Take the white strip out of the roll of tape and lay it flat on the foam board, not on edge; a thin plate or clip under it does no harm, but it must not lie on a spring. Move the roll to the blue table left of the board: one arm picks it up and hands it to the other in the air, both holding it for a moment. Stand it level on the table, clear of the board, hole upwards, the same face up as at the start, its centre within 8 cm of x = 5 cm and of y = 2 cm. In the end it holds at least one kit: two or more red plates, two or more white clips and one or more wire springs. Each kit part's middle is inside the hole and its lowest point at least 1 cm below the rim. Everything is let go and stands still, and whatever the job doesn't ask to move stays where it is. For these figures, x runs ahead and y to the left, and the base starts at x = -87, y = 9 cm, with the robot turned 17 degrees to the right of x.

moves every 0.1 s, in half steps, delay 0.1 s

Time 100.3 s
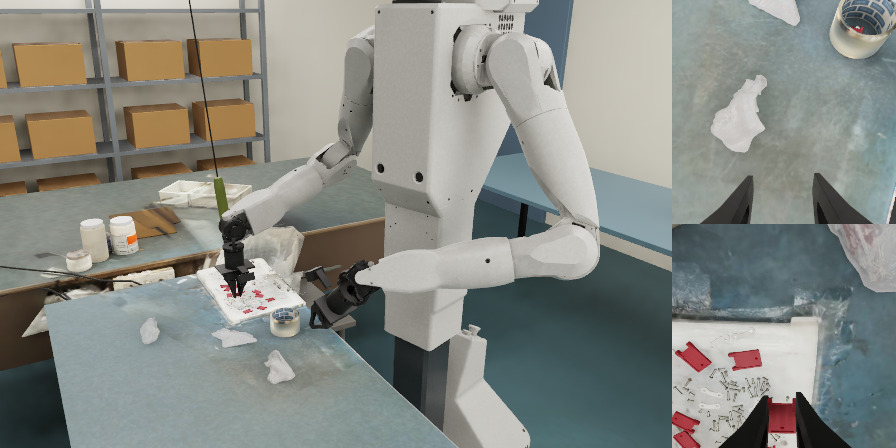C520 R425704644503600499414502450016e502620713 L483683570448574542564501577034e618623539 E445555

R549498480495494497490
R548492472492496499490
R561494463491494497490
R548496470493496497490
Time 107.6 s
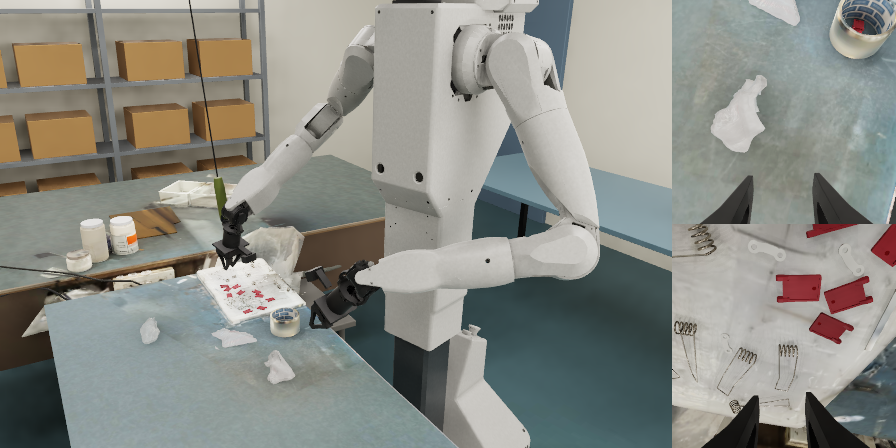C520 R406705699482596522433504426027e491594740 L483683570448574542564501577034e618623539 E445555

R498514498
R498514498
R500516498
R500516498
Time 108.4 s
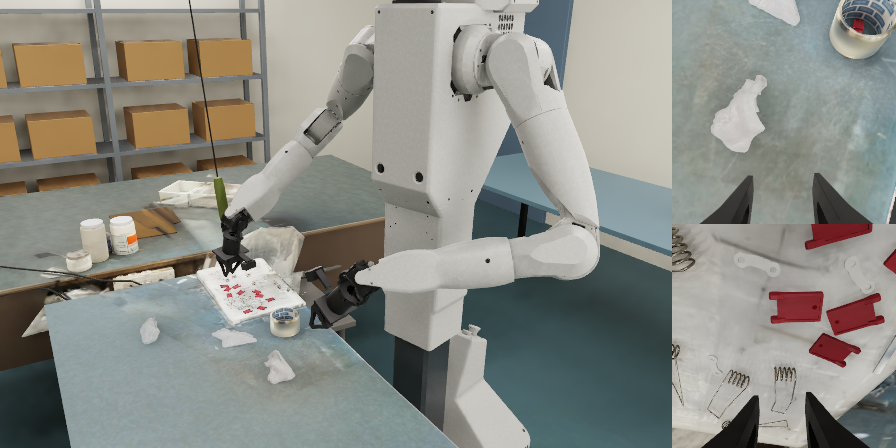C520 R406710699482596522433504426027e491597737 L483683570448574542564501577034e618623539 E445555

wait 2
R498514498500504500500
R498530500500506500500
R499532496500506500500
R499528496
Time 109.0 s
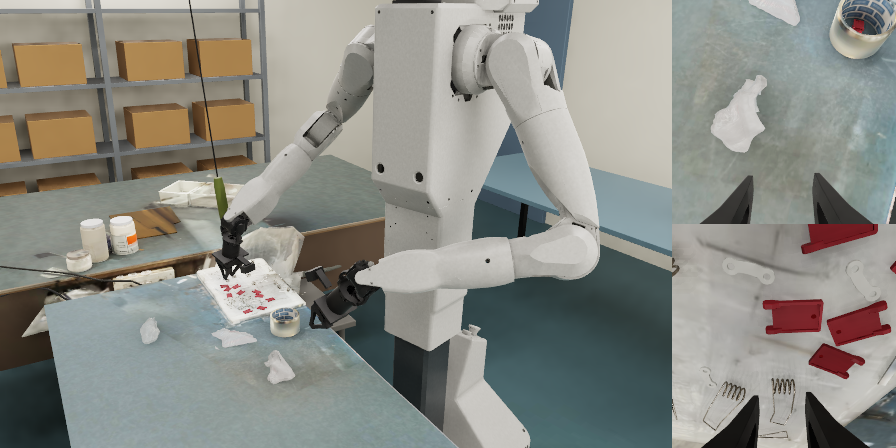C520 R406714699483596522432504427027e491599735 L483683570448574542564501577034e618623539 E445555

R498516498
R496504501
R496500501500502502472
R496498501500502502472
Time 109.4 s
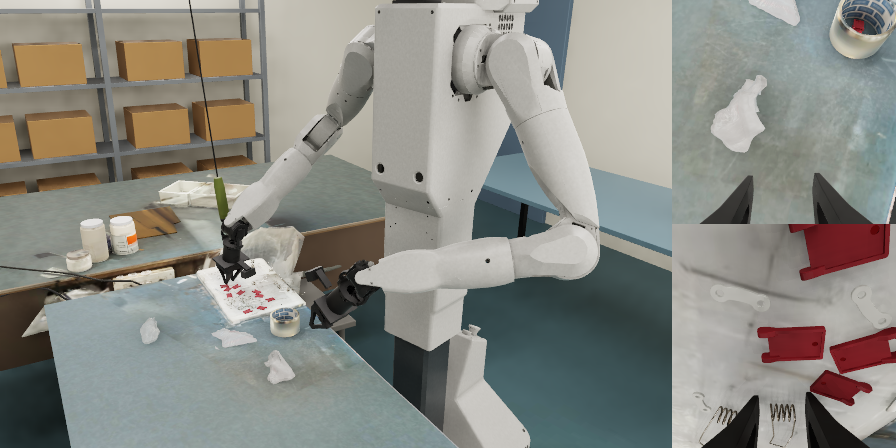C520 R406717699483596522431504428021e491601733 L483683570448574542564501577034e618623539 E445555

R500498502500502500486
R503500504502502500486
R502500502500500500486
R498484500
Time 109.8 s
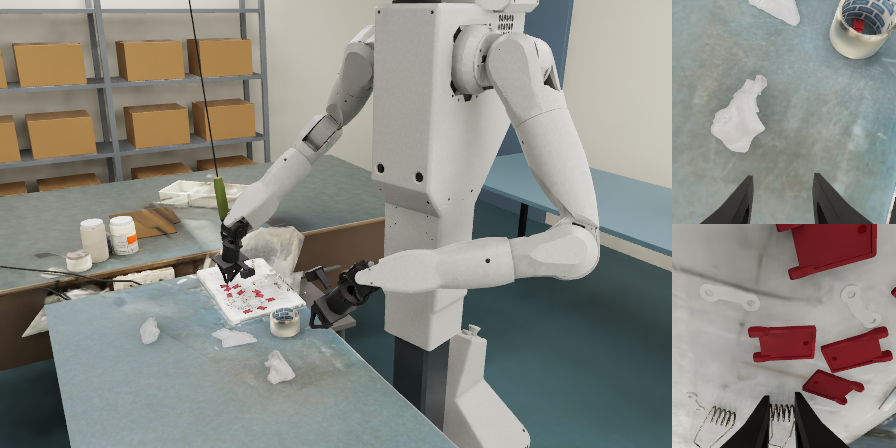C520 R406717699483596522431504428014e491601733 L483683570448574542564501577034e618623539 E445555

R500470502
R498440502
R500420502
R517418479497500496490
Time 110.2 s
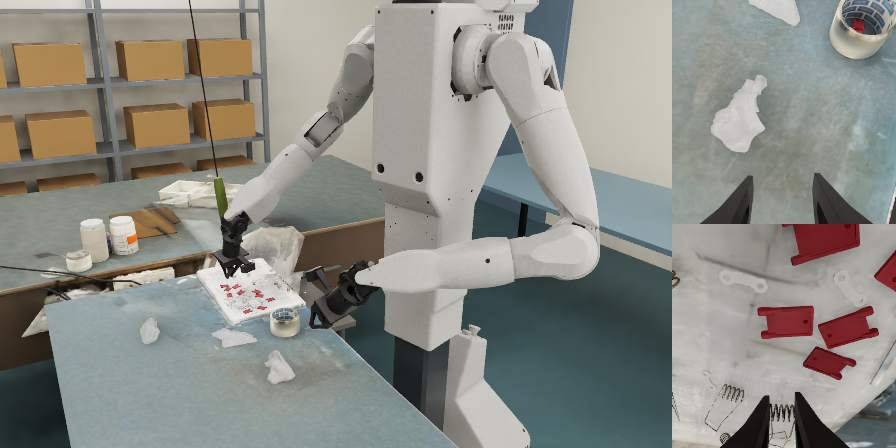C520 R406710698483596521430504428014e491599736 L483683570448574542564501577034e618623539 E445555

R539428453492500491490
R552462436488498490490
R556492438488498490490
R555502440488500488490
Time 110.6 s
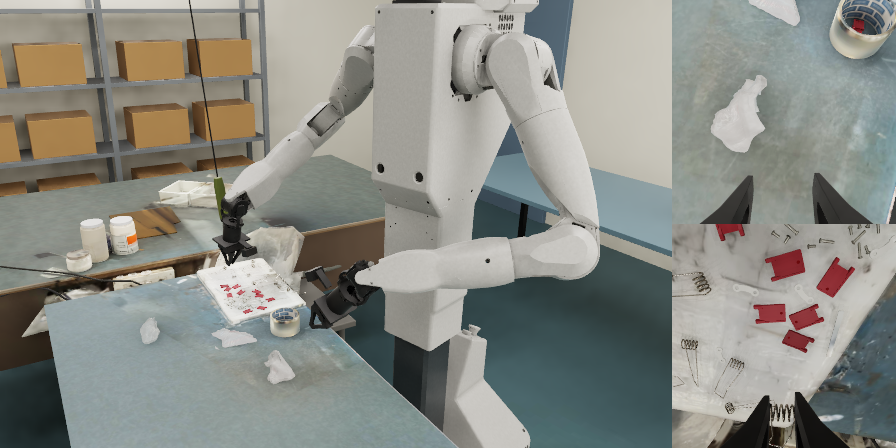C520 R412697687487598515432502427014e493594741 L483683570448574542564501577034e618623539 E445555

R553502440490502488490
R546500437488500490490
R543498432486500490490
R544496434486500490490e505510491
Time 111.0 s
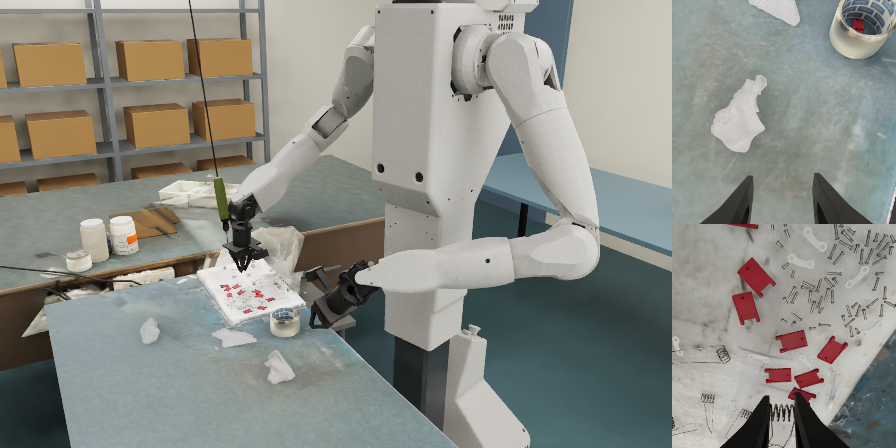C520 R423699678496600508431504428014e496596740 L483683570448574542564501577034e618623539 E445555

R546496435488500490490e503510491
R544496438488500490490
R542496436488502490490
R544496434488502490490
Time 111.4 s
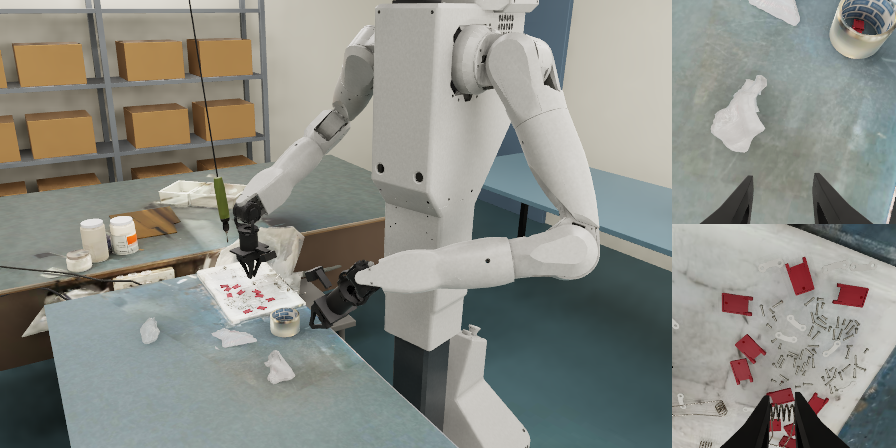C520 R431699667503600501431503428014e497599738 L483683570448574542564501577034e618623539 E445555

R548498433488500490490
R546498435488500490490
R544496438488502490490
R544496436488502490490
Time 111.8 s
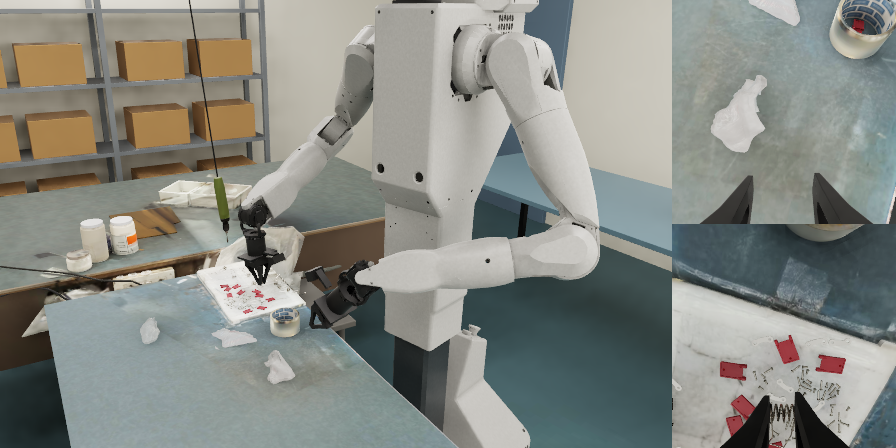C520 R441699655511599494431503428014e500603735 L483683570448574542564501577034e618623539 E445555

R546496433488500490490e505516483
R546496433488500490490e503516483
R542494436486500490490
R540494436486502490490
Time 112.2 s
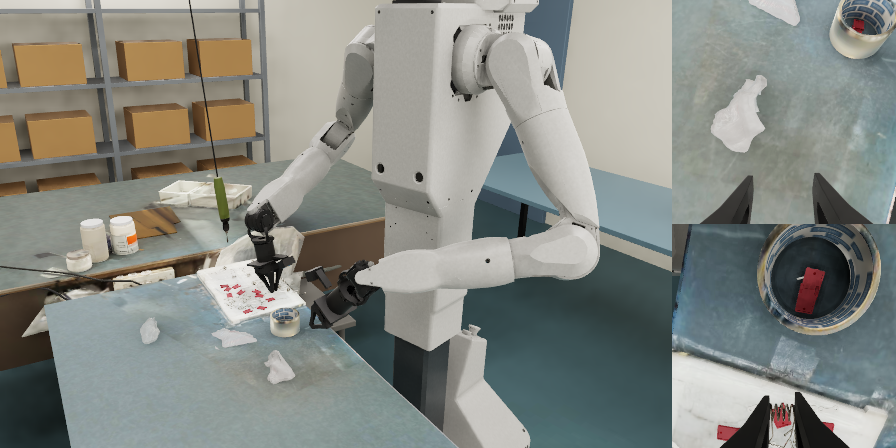C520 R452699641519597485431502427014e502607731 L483683570448574542564501577034e618623539 E445555

R541496440488502490490
R540496447490500491490
R531496456493500493490
R514496475
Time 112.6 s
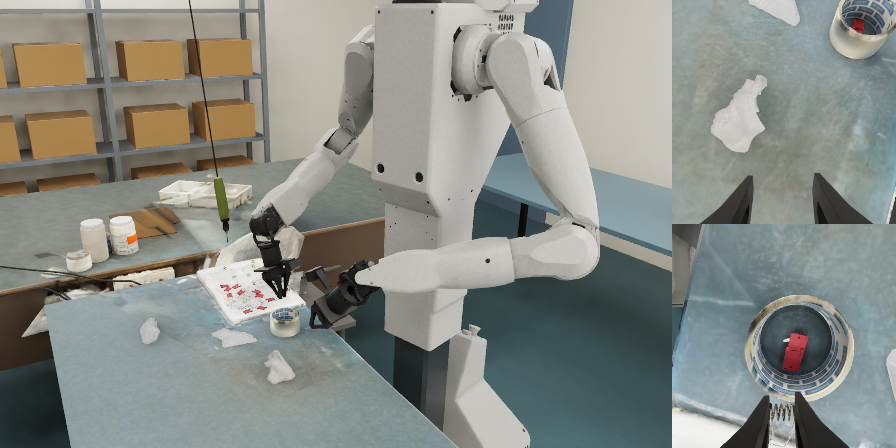C520 R458698633524595479431502428014e504611727 L483683570448574542564501577034e618623539 E445555

R509496480495500497490
R513498480
R514498477495500497490
R515498479
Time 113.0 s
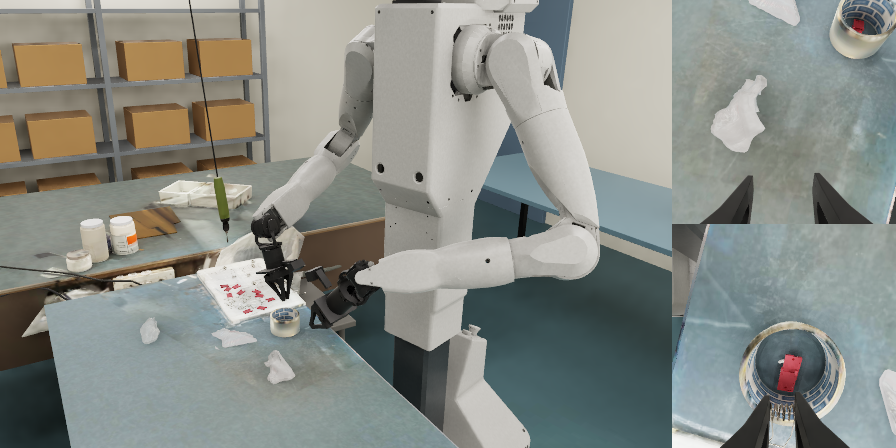C520 R460698629526594477431501428014e505612726 L483683570448574542564501577034e618623539 E445555

R511498484497500496490
R510498486
R510498484496500499490
R510498486
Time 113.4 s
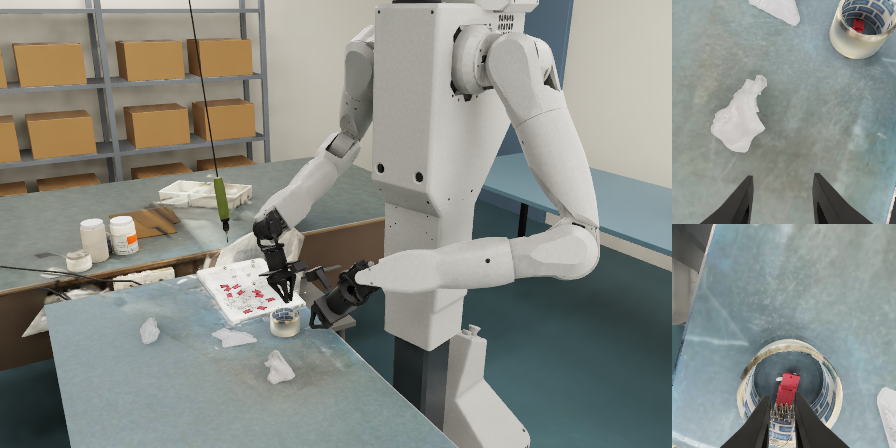C520 R463698626528593475431501428014e506613724 L483683570448574542564501577034e618623539 E445555

R509498490498500498490
R505498493
R501498496
R499498496
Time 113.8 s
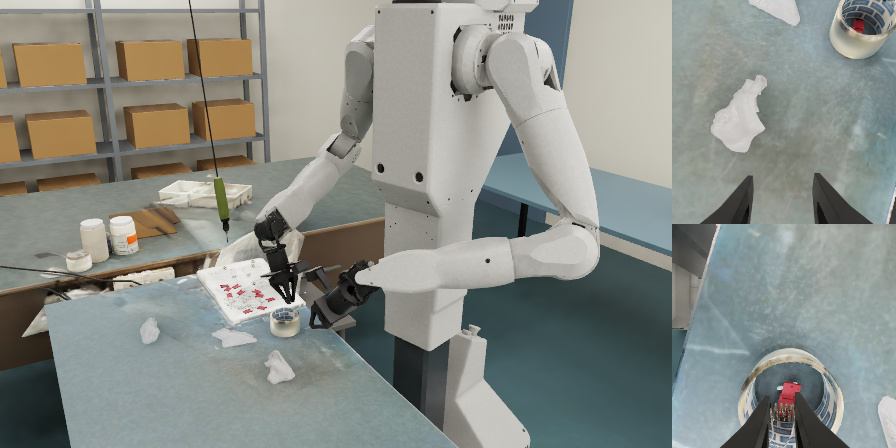C520 R464698625528592475431501428014e507614724 L483683570448574542564501577034e618623539 E445555

R499498496
R499498496
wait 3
R499516496
R499532492
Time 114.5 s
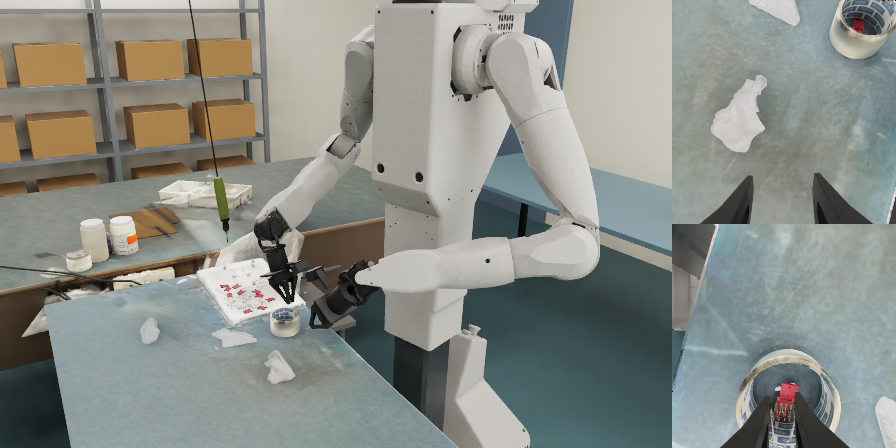C520 R464698624528592474431501428014e507614723 L483683570448574542564501577034e618623539 E445555

R496544490
R497550496
R496546501
R496540501
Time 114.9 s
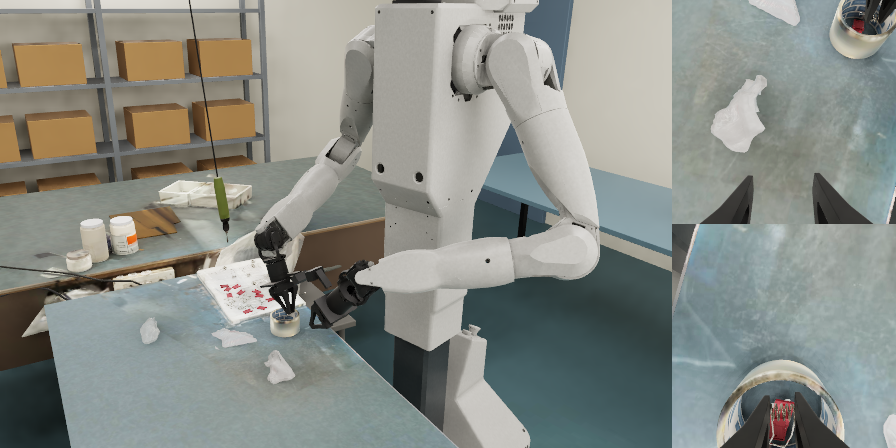C520 R464706622529592473431501428014e507617720 L483683570448574542564501577034e618623539 E445555

R498522500500500500514
R498508500500500500509
R498502500500500500507
hold
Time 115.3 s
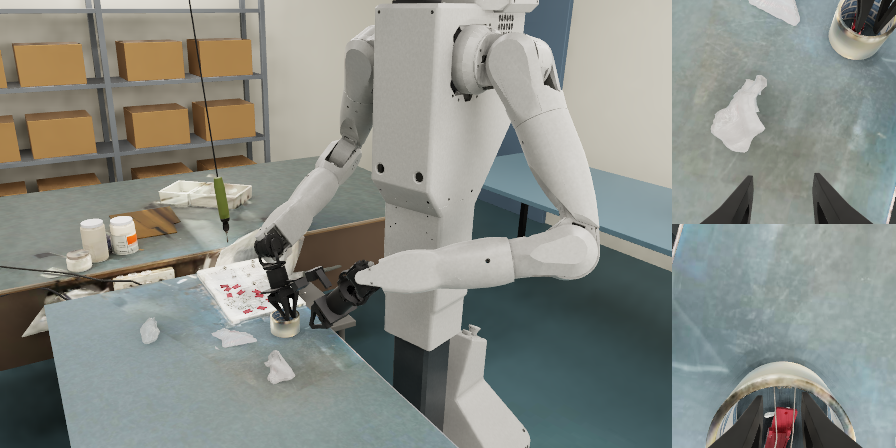C520 R464710622529592473430501428022e507618718 L483683570448574542564501577034e618623539 E445555

hold
hold
R500476502
R500454502
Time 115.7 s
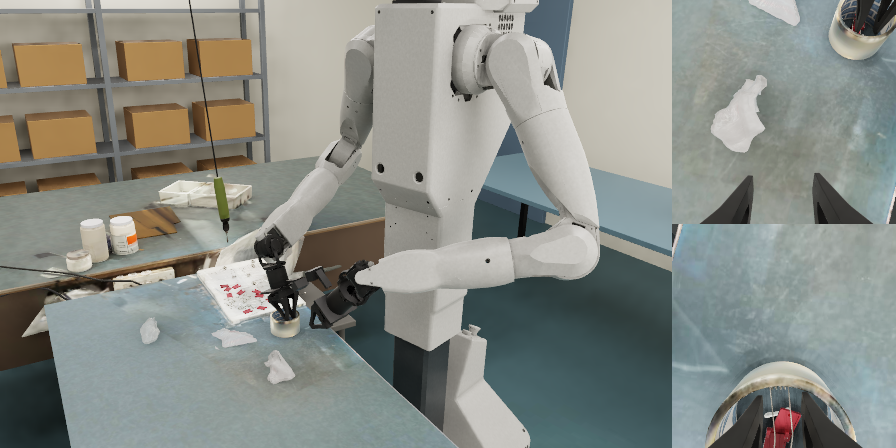C520 R464710622529592473431501428022e507618718 L483683570448574542564501577034e618623539 E445555

R491426510500500500527
R481410519500500500527
R459422545500500498516e464454553
R445436560e458450552
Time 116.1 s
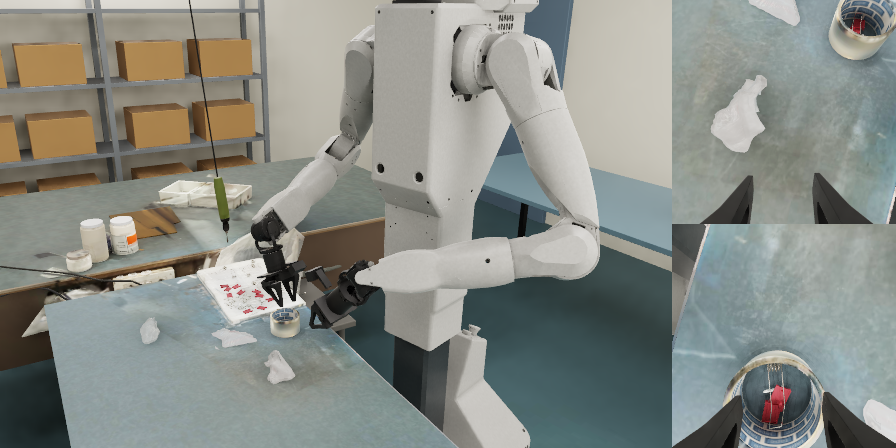C520 R461695622529591471431499428047e505614723 L483683570448574542564501577034e618623539 E445555

R447456560502500498500
R461470547
R490486522
R506498509
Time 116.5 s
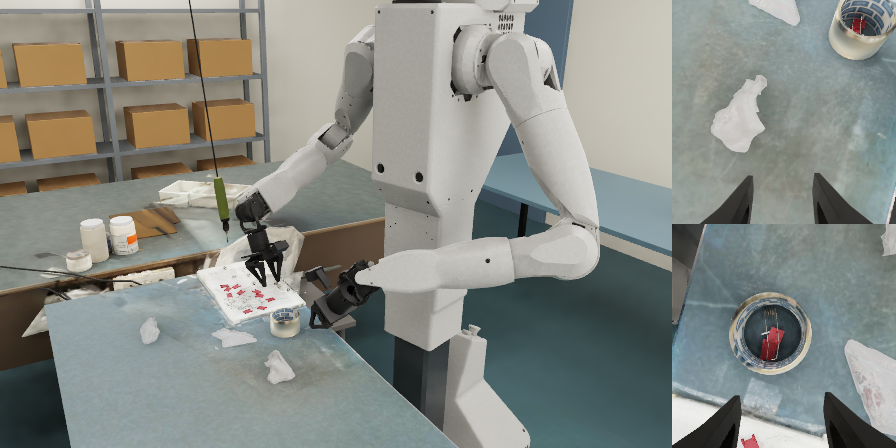C520 R450687632529591471430500429048e499608730 L483683570448574542564501577034e618623539 E445555

R507500505
R504500501
hold
hold
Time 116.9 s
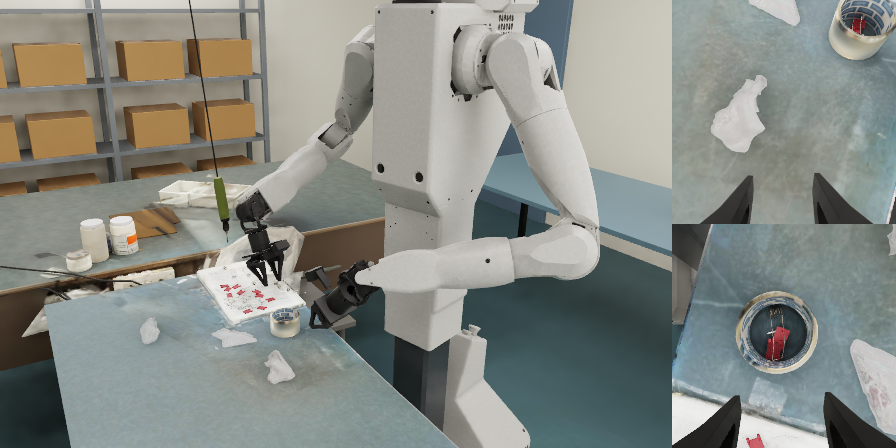C520 R451687633530591471430501429048e499607730 L483683570448574542564501577034e618623539 E445555

hold
hold
hold
hold
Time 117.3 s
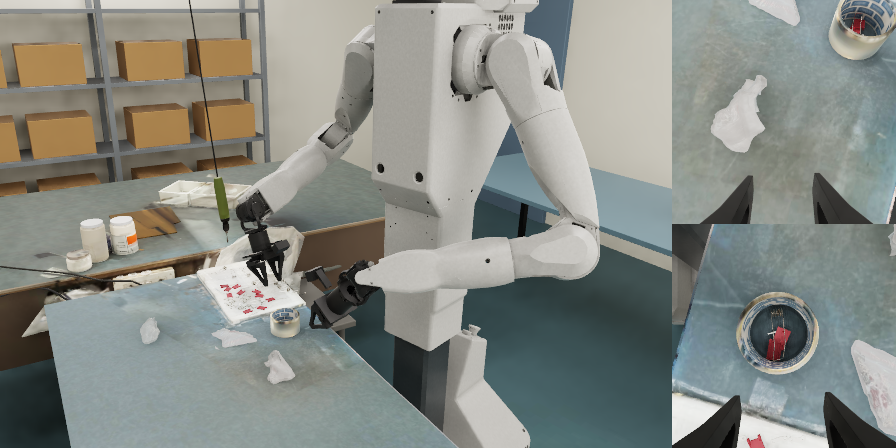C520 R451687633530591471430501429048e499607730 L483683570448574542564501577034e618623539 E445555

hold
hold
hold
hold
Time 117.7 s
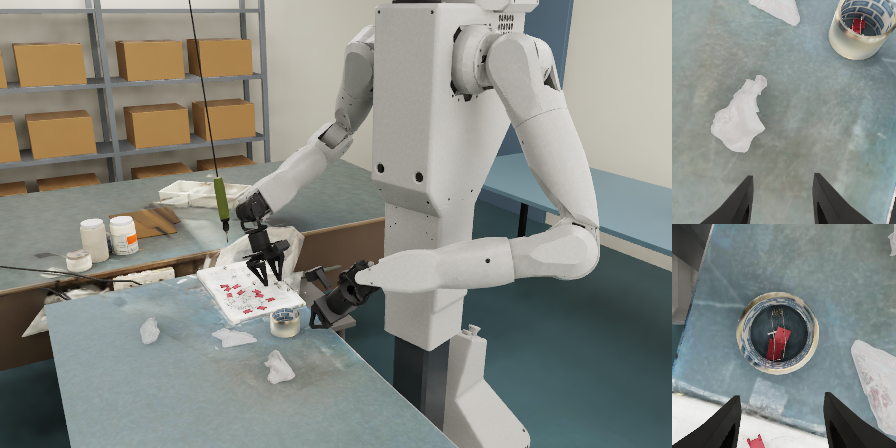C520 R451687633530591471430501429048e499607730 L483683570448574542564501577034e618623539 E445555

hold
hold
hold
hold
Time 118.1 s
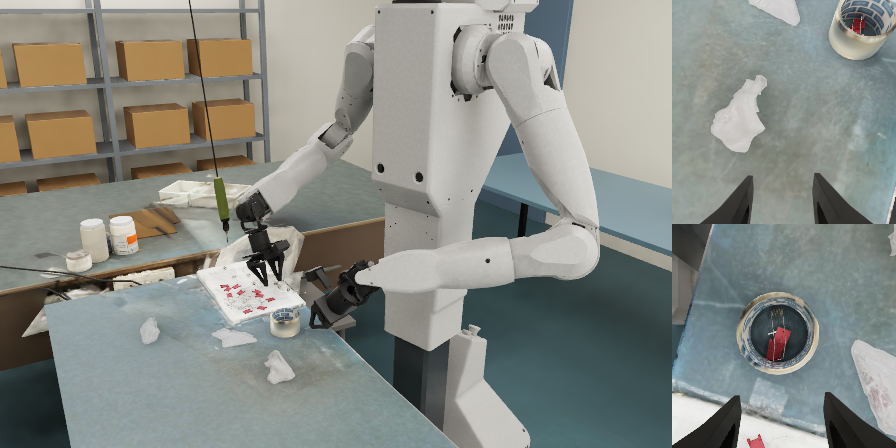C520 R451687633530591471430501429048e499607730 L483683570448574542564501577034e618623539 E445555

done
